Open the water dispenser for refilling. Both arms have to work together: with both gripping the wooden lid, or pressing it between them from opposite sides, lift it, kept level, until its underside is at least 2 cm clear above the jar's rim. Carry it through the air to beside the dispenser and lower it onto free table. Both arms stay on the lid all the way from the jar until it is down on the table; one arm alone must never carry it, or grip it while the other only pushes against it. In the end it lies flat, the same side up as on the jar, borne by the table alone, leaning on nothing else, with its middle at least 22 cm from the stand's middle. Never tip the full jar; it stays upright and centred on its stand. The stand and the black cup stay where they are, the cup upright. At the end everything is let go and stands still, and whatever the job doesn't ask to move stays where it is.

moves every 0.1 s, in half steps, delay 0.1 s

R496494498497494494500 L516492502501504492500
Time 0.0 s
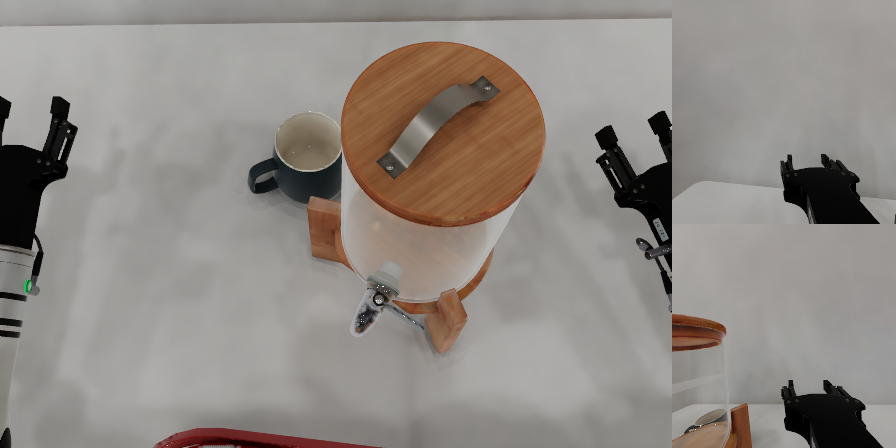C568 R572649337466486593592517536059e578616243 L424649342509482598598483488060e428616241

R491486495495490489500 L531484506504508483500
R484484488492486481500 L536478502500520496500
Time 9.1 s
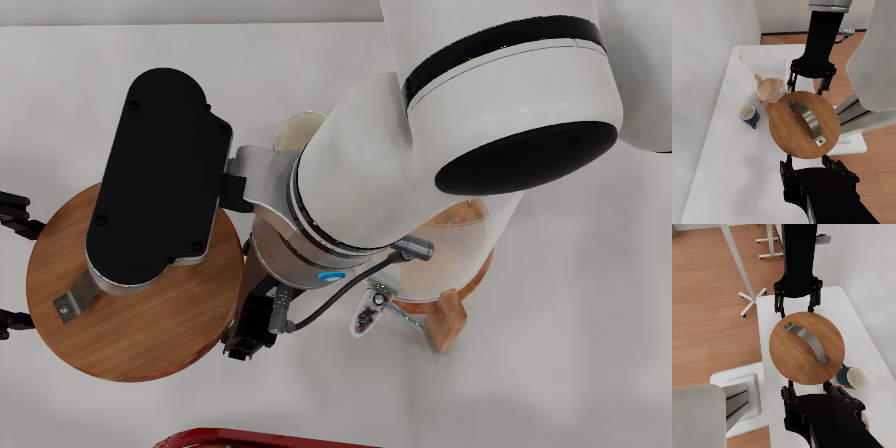C568 R482622284467594507517499599060e557562291 L444621287537593502501502400061e392526240

R418532473502504518500 L511550471495508491500
R425534477502502518500 L517552472495506491500
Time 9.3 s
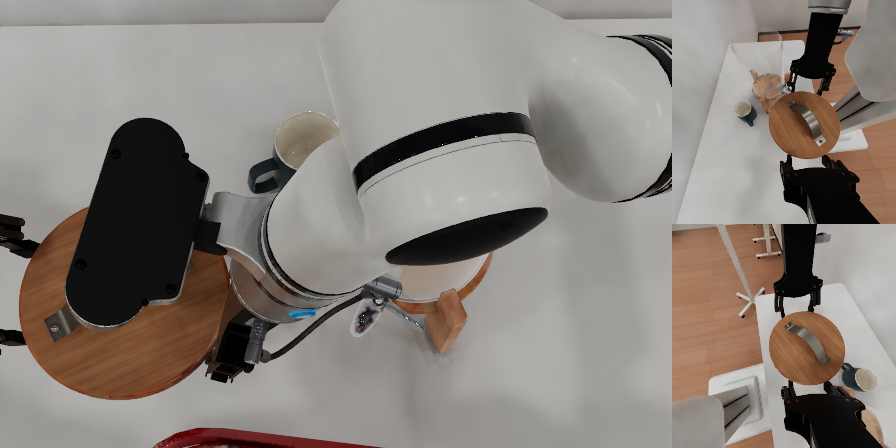C568 R479628281467594507520499598060e554566291 L441627285537593501498502400062e391528240

R429538480502502518500 L521556473495506489500
R433538480502504520500 L525558473495508489500
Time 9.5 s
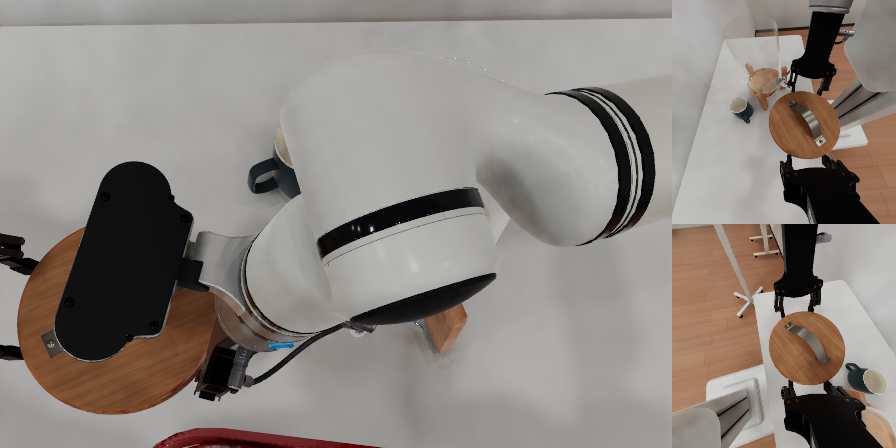C568 R476635279468594509522499598060e551570290 L438634284537593500496502400062e390531241

R435540479502504520500e484558482 L527558473495508489500
R438542483502502518500e486558480 L529560472495506491500
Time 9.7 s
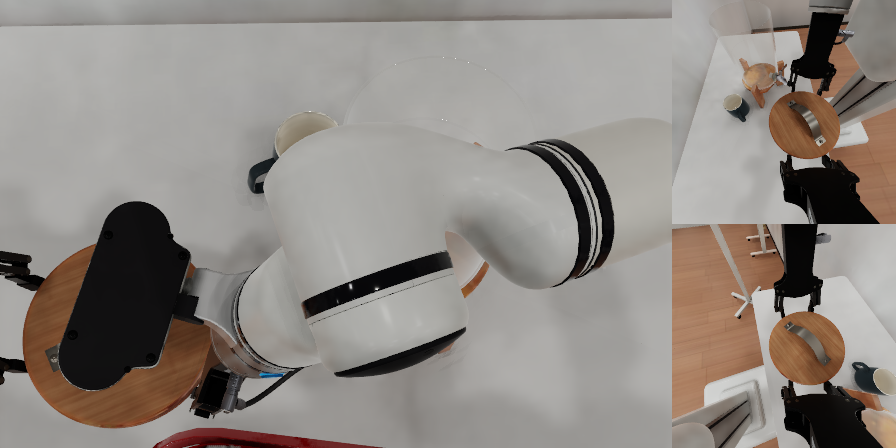C568 R475641277467594510524498597060e549574288 L437640283537593499493502400062e389535242

R440540483500502518500 L531560472495506491500
R444540484502502518500 L535560476495506489500e487562514
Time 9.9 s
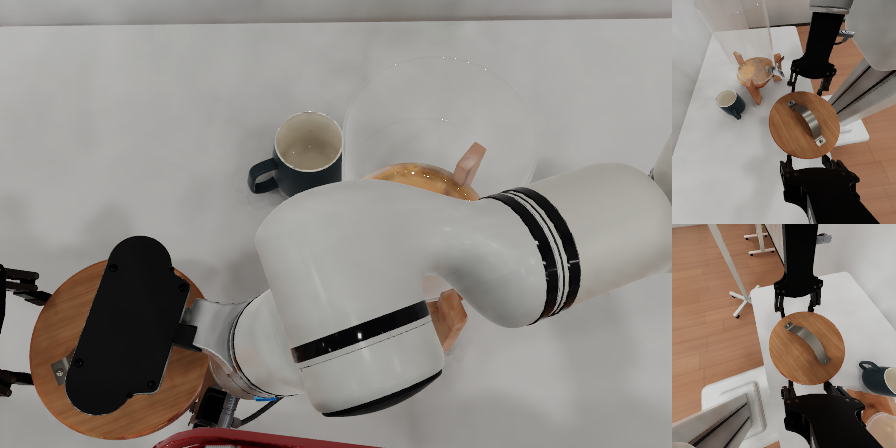C568 R474648275467594510526498597060e548580287 L436648281537593499492502400062e388539244

R444544486502502518500 L535564476495506489500e489568511
R446542488502502518500 L535562474495504491500
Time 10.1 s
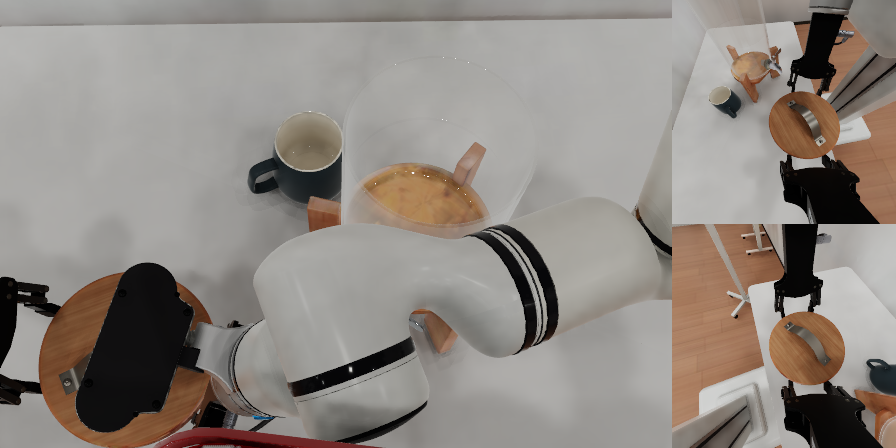C568 R473656274467594511528498596060e548584285 L435655281537593498490502401062e387544245

R446540488500500518500 L537562473495504491500
R448542490502498518500 L539564473495502491500
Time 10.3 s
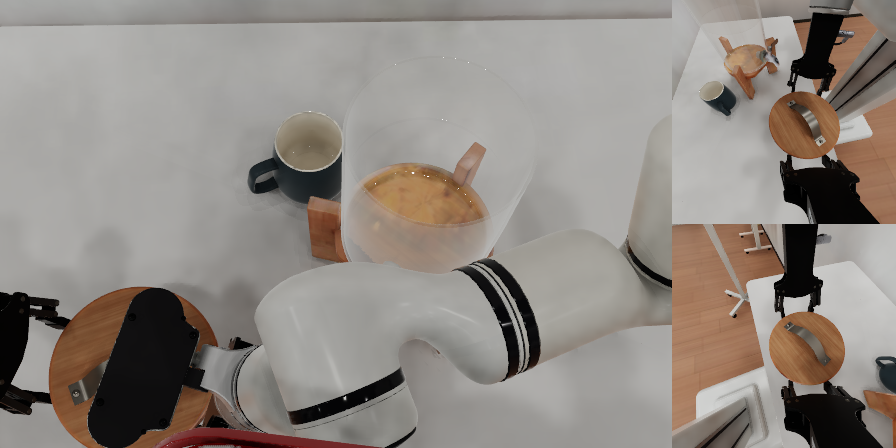C568 R472663272467594511529498596060e548588282 L435662280537593498489502401062e386550246

R450540490502498516500 L539562473495500491500
R449512494502498516500e494504497 L540532477495502491500e495550495
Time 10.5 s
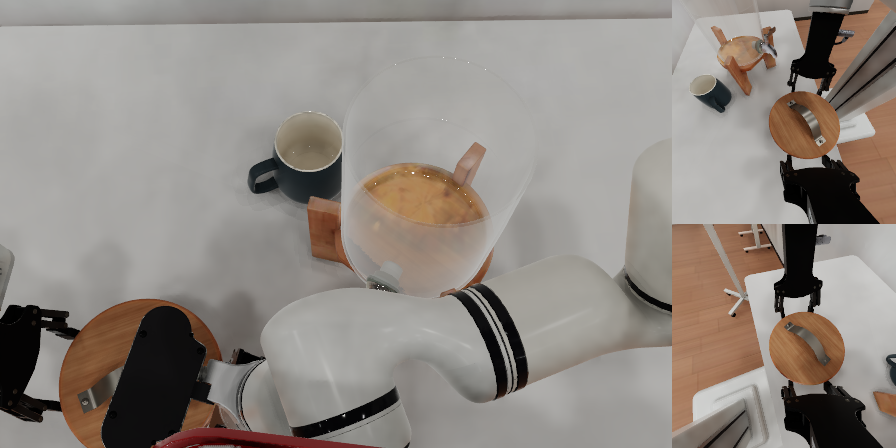C568 R472670271467594512529498596060e549591281 L435669279537593498489502401062e386555247

R453506495502498518500e496498500 L538526479495502491500e497548490
R456510499502496518500 L536532480495500489500
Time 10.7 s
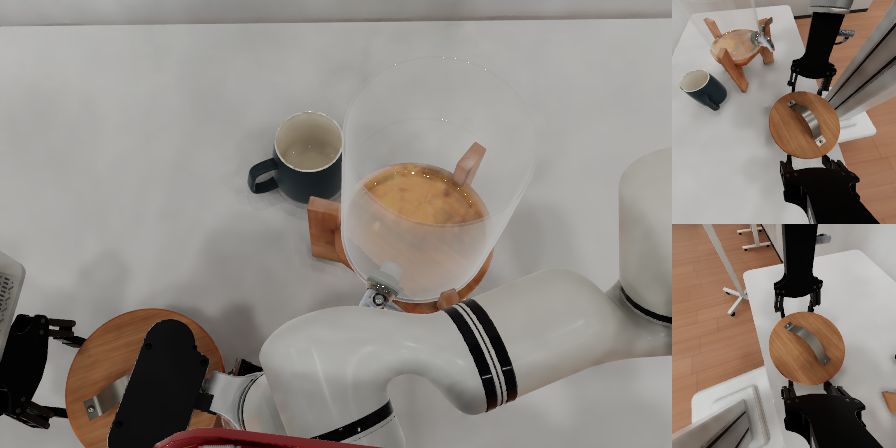C568 R472674270467594512530498596060e548593280 L434673278537593497488502401062e386559246

R457512497502496516500 L536532480495500489500
R458506499502498514500 L536524484497500490500
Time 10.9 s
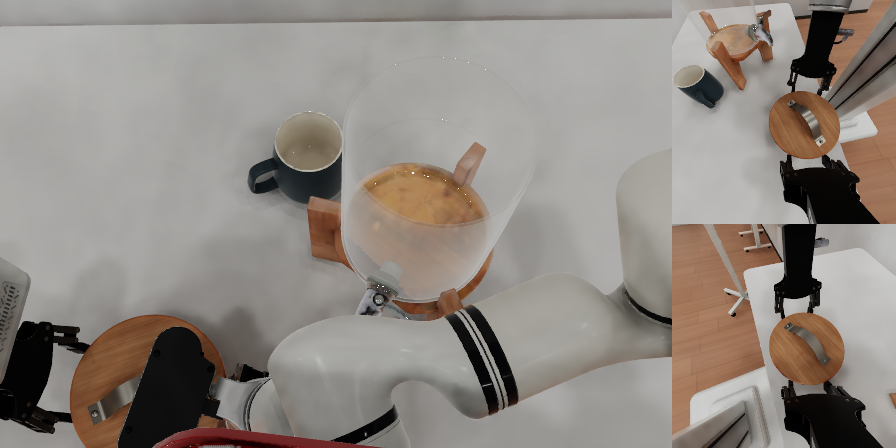C568 R472677270466593511529499596060e549593280 L434677277538593497489502401062e386563246

R459502497502498514500 L536516482495500493500
R461498496502498514500 L534512482495500493500
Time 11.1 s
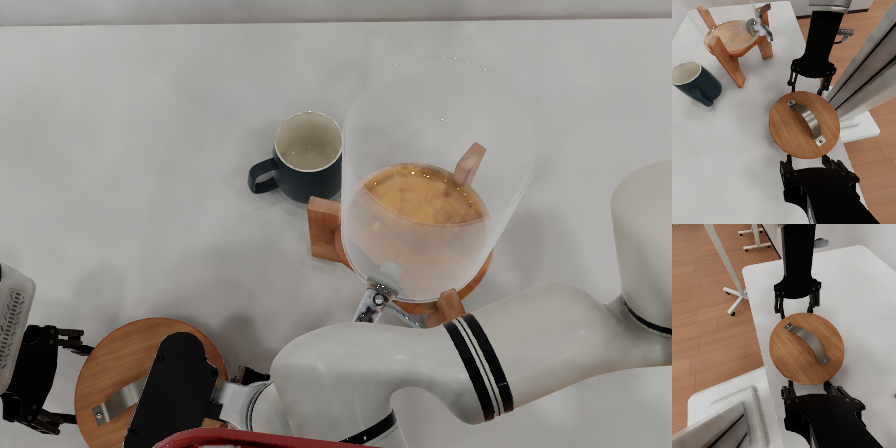C568 R472680270466593512529499596060e549594279 L434680277538592497489502401062e386565246

R462494498502498514500e496498500 L532510484495500491500e501528494
R462492498502498514500e494496503 L533508486495500491500e501528492
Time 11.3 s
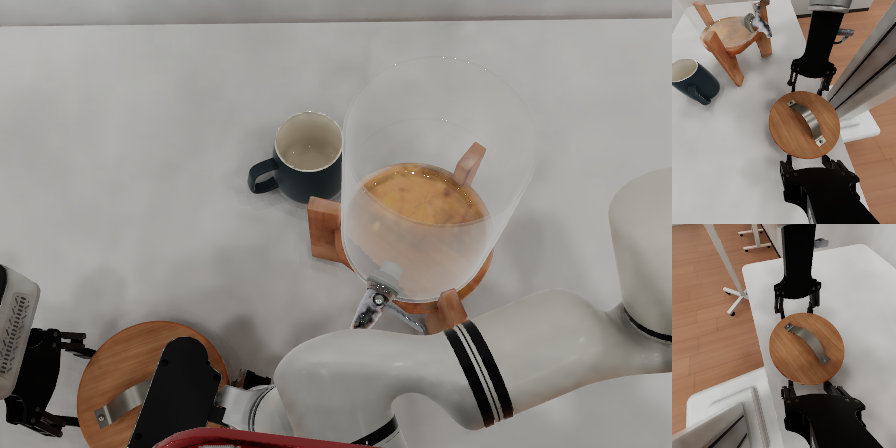C568 R472682269466593512530499596060e549595278 L434681277538592497488502401062e386567246

R464492500501496512500 L530508484495500493500
R466494502501496512500 L531508486497500492500
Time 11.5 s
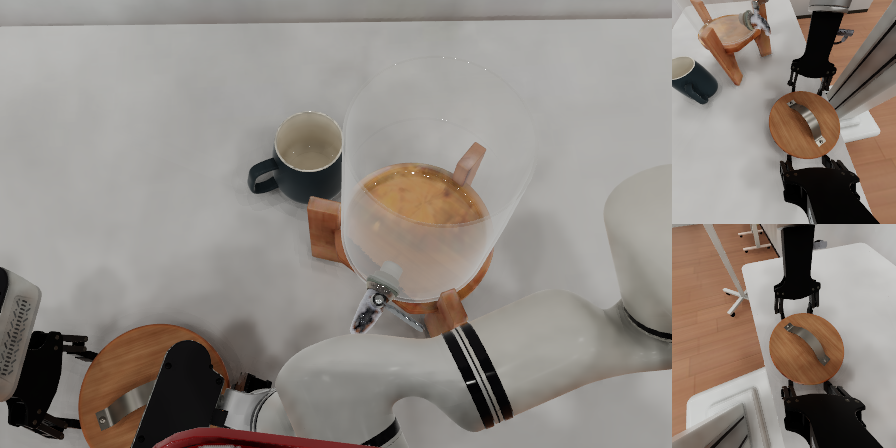C568 R472683269465593512530499596060e549595279 L434683277538592497489501401062e386569245

R468494500501496512500 L531506486497500492500
R466488500501498512500 L531502486495500493500
